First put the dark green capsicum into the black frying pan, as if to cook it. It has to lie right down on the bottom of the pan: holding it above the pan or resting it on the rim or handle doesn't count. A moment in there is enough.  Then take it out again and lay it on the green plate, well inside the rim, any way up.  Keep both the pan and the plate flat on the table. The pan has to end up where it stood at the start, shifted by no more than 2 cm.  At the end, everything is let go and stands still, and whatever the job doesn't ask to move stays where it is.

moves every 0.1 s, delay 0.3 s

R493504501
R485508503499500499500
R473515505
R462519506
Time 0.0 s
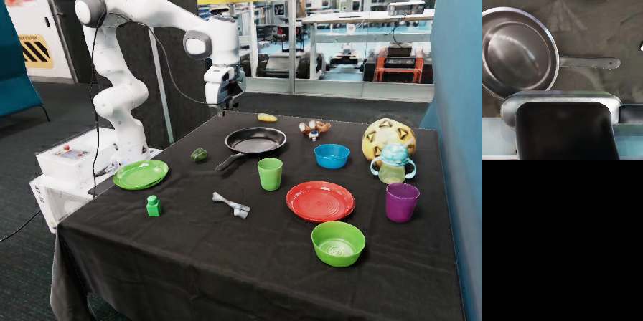C528 R483591508495600503452500412082e383507559

R464513506498500497500
R459512507498499496500
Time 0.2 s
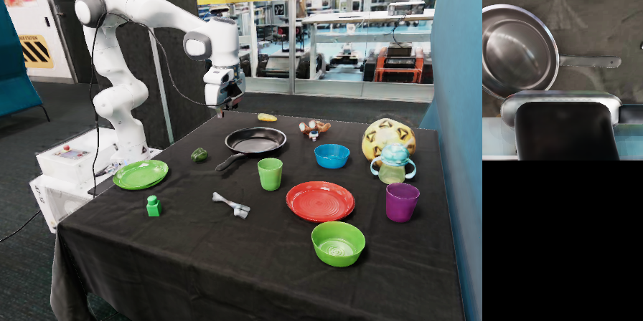C528 R482594509494600504451500413082e382507559

R456511508497499496500
R456512507497499496500
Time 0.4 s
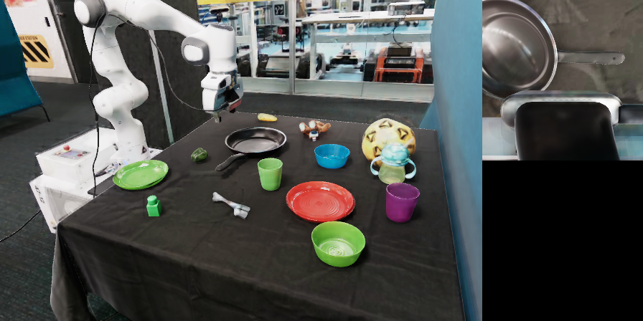C528 R478598509494600504451501413082e380507559

R454516508497499496500
R453519508497499496500
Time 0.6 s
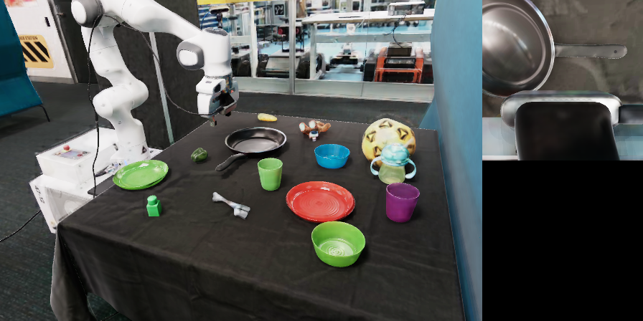C528 R473600510494600505451501413082e377506561

R457518507496499496500
R461519506496499496500
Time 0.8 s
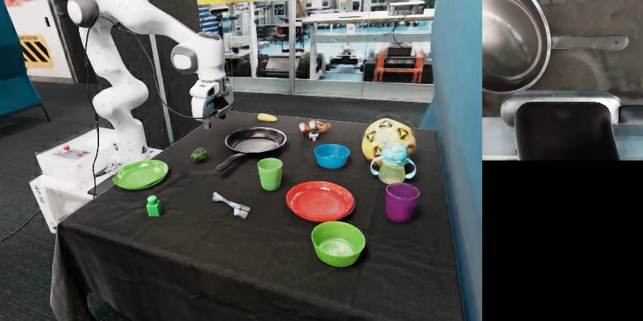C528 R468603511495600504451501413082e374506562

R466517506496499496500
R470515505497499497500
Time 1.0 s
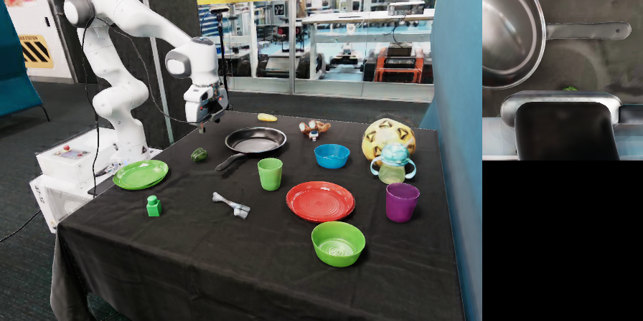C528 R462607512496600504451501413082e370506563

R477509503497499497500
R482508502497498497500
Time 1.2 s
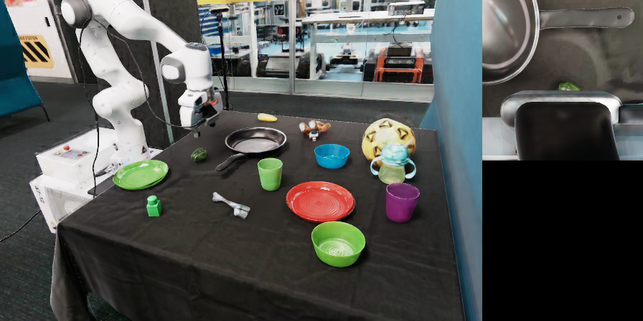C528 R458611513496600503450501413082e368506564

R486506500497498497500
R488506500497499497500
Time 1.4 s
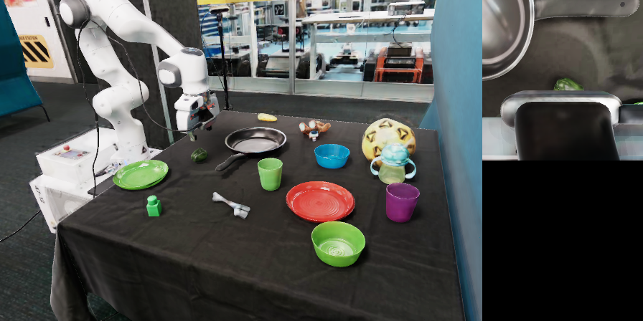C528 R455614514497600503450501413082e367506565

R489505499497499497500
R490505499497499497500
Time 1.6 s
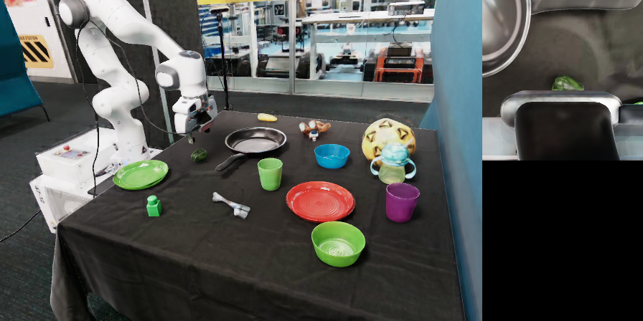C528 R454616514497600503451501413082e366506565

R491505499497499498500
R492505498497499498500
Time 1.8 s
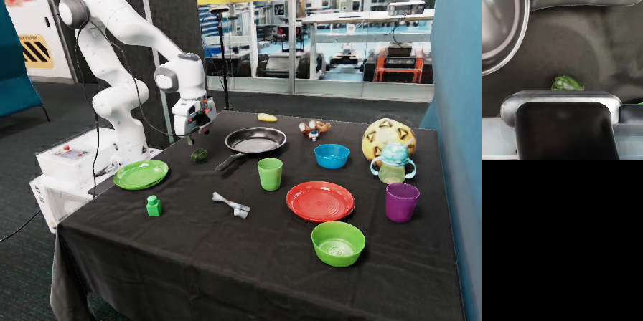C528 R453618514498600503451501413082e366506565

R493505498498499498500
R494503497
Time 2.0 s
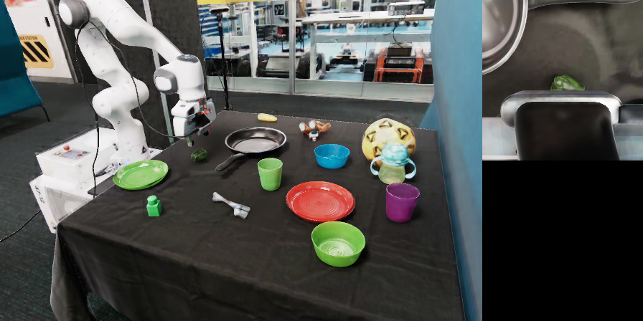C528 R453619515498600502451501413082e366506565

R495501497
R496499496
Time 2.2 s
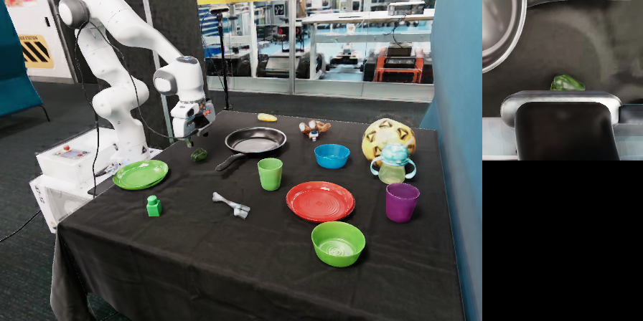C528 R452620515499600502451501413082e366506565

R496499497
R496499497
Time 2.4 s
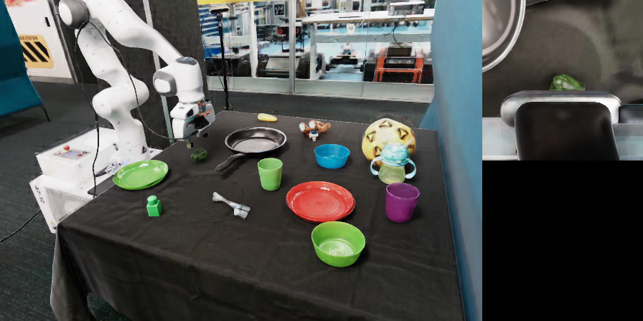C528 R452620515499600502451501413082e366506565

R496499498
R497499498
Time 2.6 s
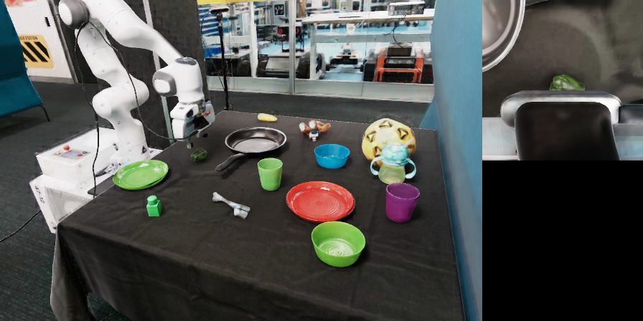C528 R452620515499600502451501413082e366506565

R497499498
R497499498
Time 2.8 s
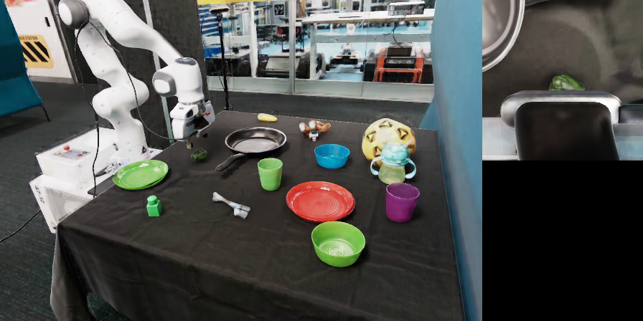C528 R452620515499600502451501413082e366506565

R496499498
R496499498
R497498498
R497498498
R497498499
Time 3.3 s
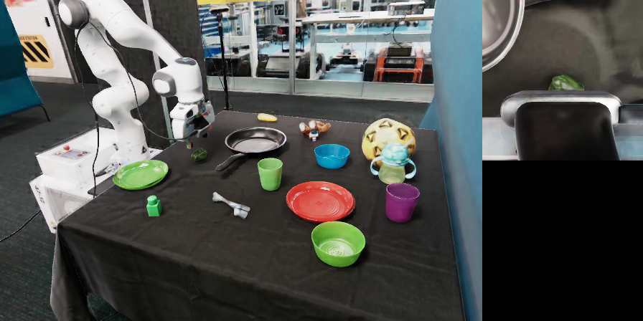C528 R452620515499600502451501413082e366506565

R497498499
R497510499
R497520499
R497520499
R498525498
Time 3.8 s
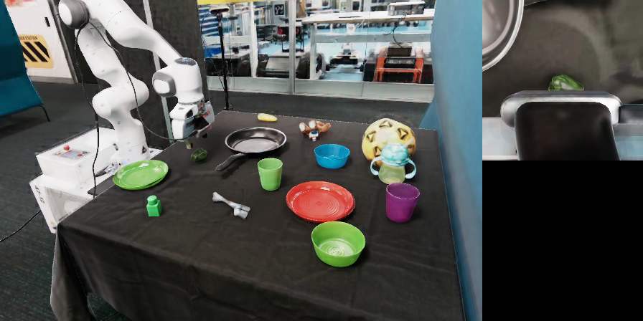C528 R452621514500600501451501413082e366506565

R500524497
R501524497
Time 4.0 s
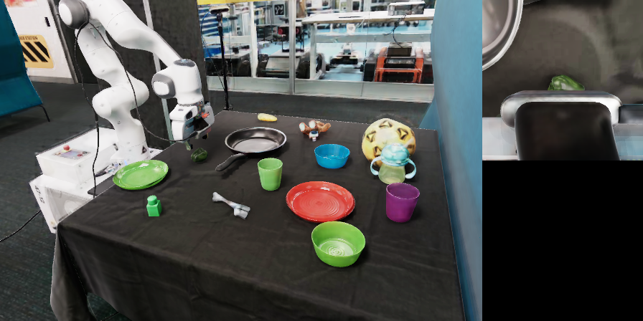C528 R451623515501600501451501413082e367506564

R501519497
R501517498
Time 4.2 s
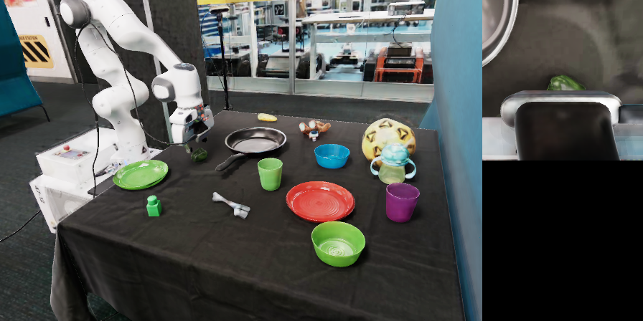C528 R451626515501600501451501413082e369506563

R501514498
R501513498
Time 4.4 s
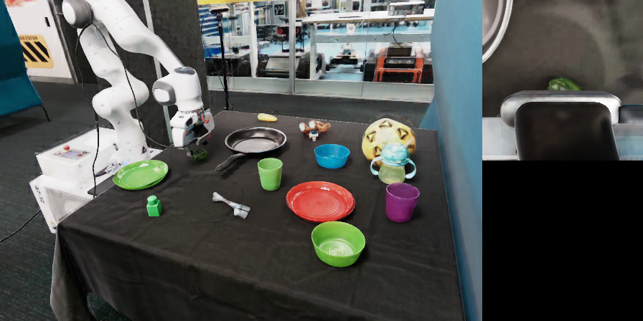C528 R451629515500600500451501413082e372506562

R501513499
R501510499
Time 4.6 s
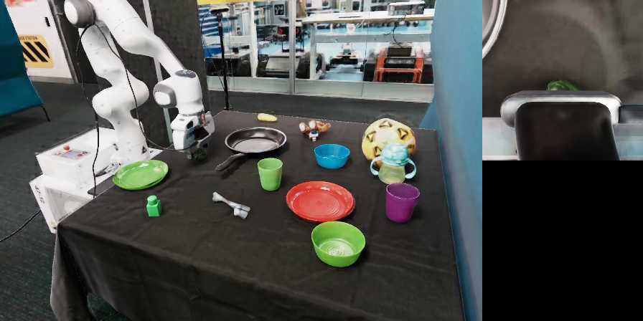C528 R451631514500600500451500413082e374506561

R501511500
R501511500
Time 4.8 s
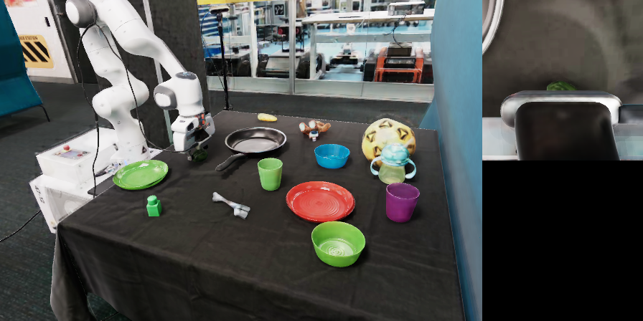C528 R451633514500600500451500413082e375506560

R501509500
R501507500
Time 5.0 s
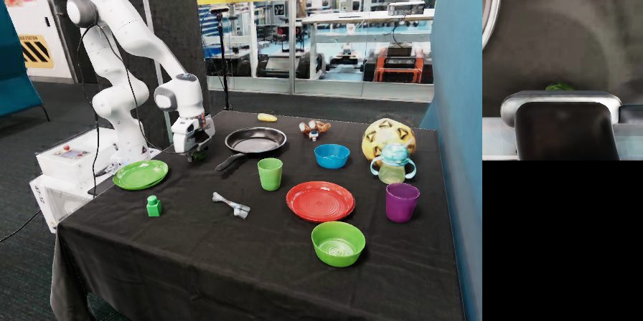C528 R451634514500600500452500413082e376506560

R501505500
R501503500
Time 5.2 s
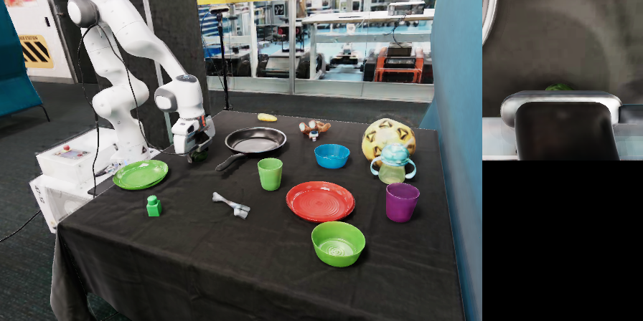C528 R451635514500600500452500413082e377506559

R501503500
R502502501
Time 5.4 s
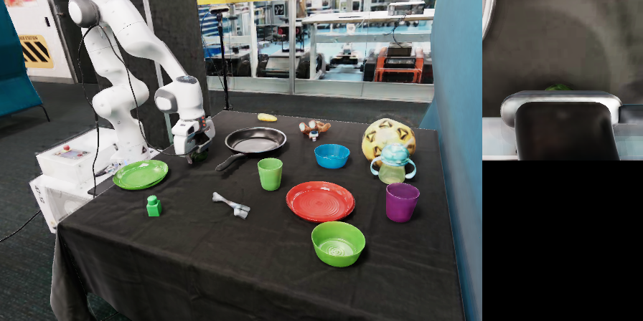C528 R451635514500600500452500412082e378506559

R502501501
R502501502
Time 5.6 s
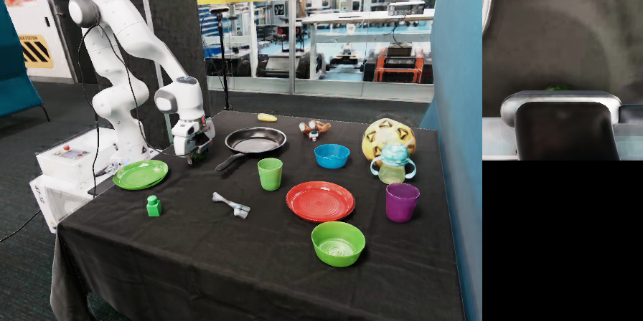C528 R451636514500600500452500412082e378506559

R502500502
R502500502
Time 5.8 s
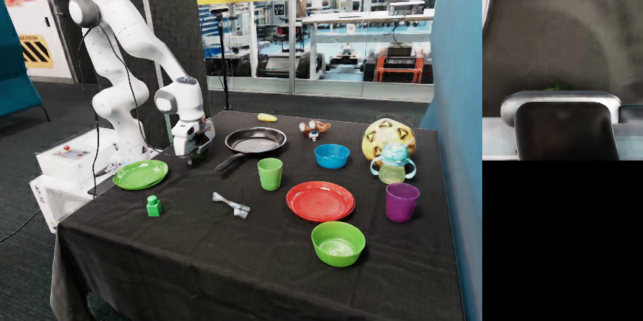C528 R451636514500600500452500412082e378506559

R502500502
R502500502
R502500502
R502500501
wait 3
R501500500500501500460
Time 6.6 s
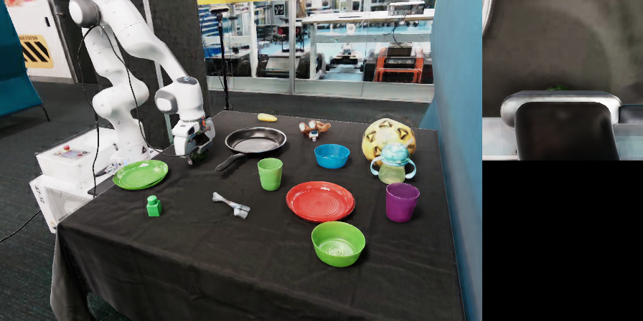C528 R451636514500600500452500412082e378506559

R501500500500500500460
R501500500500500500460
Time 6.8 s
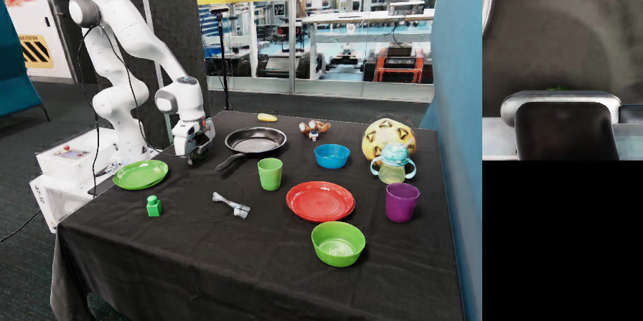C528 R451636514500600500452500412082e378506559

R501500500500500500460
R501500500500500500460
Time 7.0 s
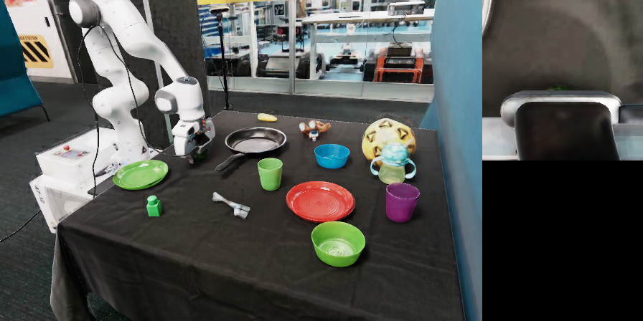C528 R451636514500600500452500412060e378506559

R501500500500500500460
R501493500
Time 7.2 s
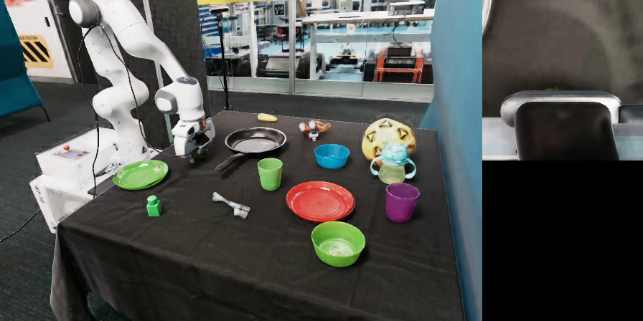C528 R451636514500600500452500412060e378506559

R501485500
R505470501
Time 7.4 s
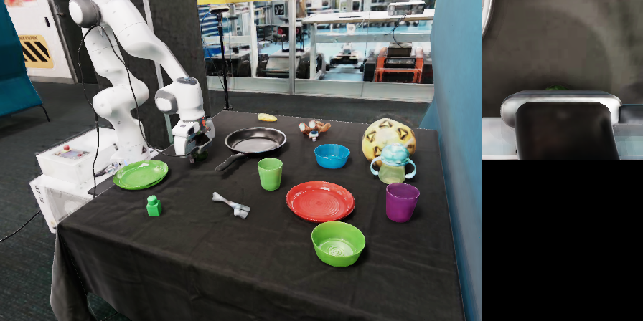C528 R451636514500600500452500412060e378506559

R508456503
R519451509
R527451514
R531458517
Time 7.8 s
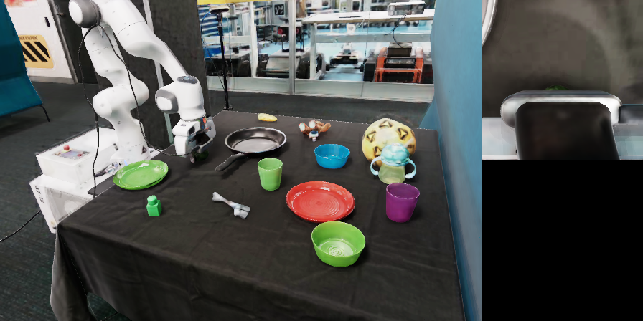C528 R452633514499600500452500412060e377506559

R536470519
R539480519
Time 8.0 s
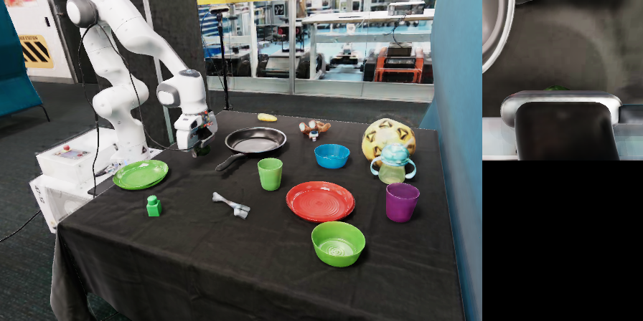C528 R456627514500600500453500412060e375506561

R542488518
R534494513500502503490
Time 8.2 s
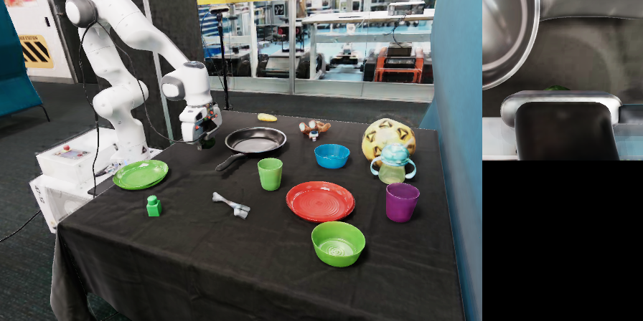C528 R462622517501600500453501412060e374506562

R537499511501503503490
R540500511501503503490
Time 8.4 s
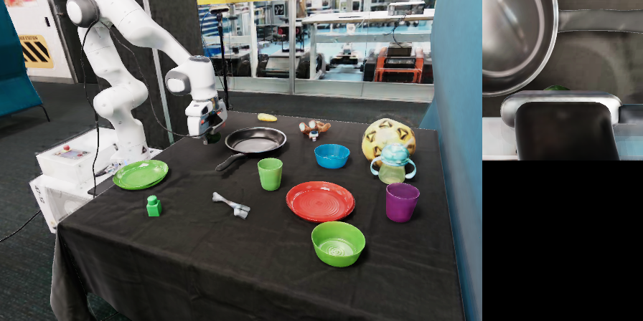C528 R467619520503600500454501411060e375506562

R546499513501502503490
R538499511501502503490
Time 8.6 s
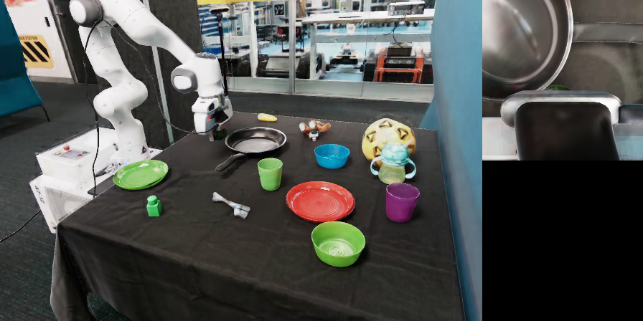C528 R472619522503600499454501411060e378506561

R539499512501502504490
R541500512500502503490
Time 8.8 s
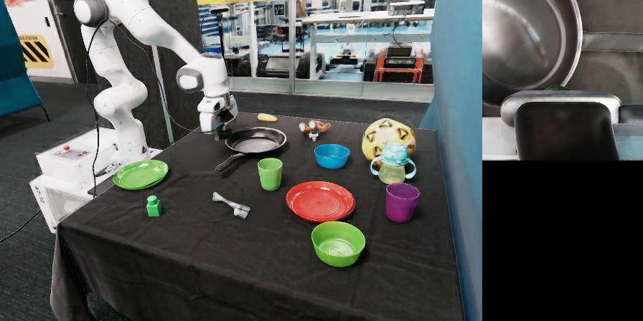C528 R478619524503600500453501412060e383507560

R543499513500502503490
R545504514500502503490
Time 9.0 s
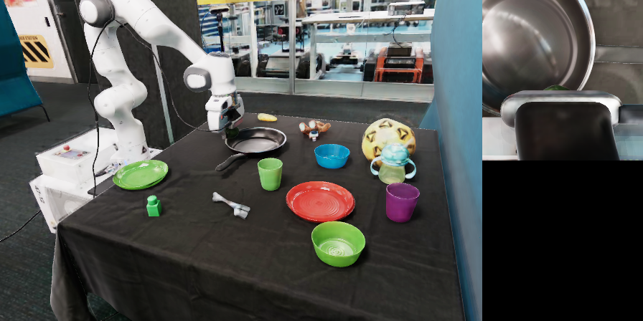C528 R483620526502600500453501411060e387507559

R545510513500502503490
R537510509500502503490
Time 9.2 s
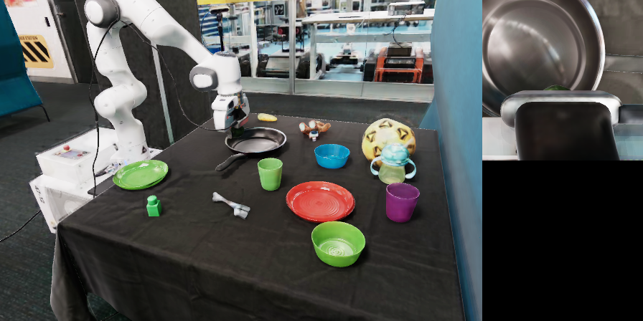C528 R489620528503600500453501412060e391508558

R530516506500502503490
R523518504500502503490
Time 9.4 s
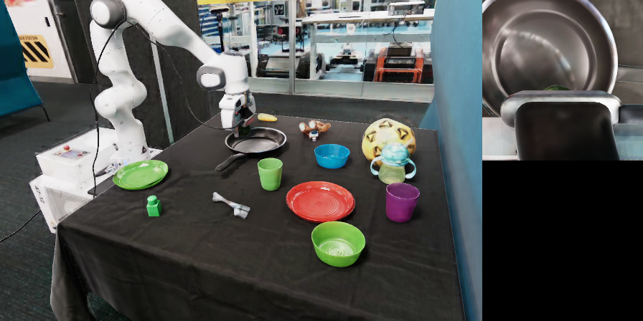C528 R495621530503600500453501412060e396510557

R519517502499502502490
R514516501
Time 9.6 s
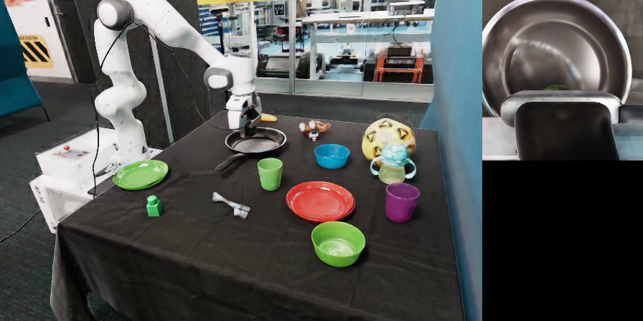C528 R500624532502600501453501412060e401511557

R511514500
R508512500
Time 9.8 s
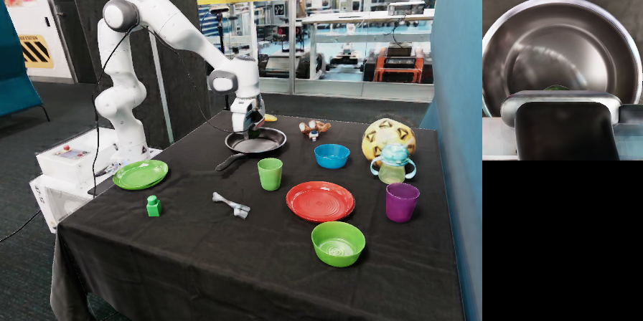C528 R502627533500600501453501412060e405513556

R507509499
R506507499
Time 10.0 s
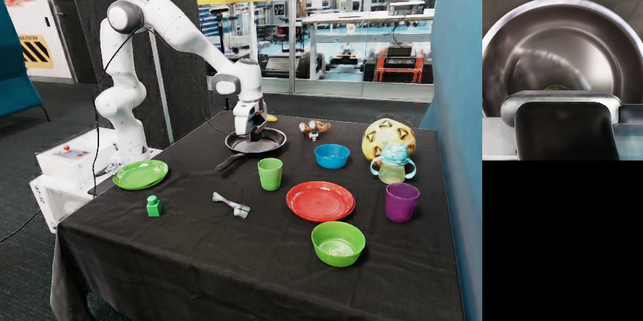C528 R503630533500600501453501412060e407514555

R505506499
R505505499
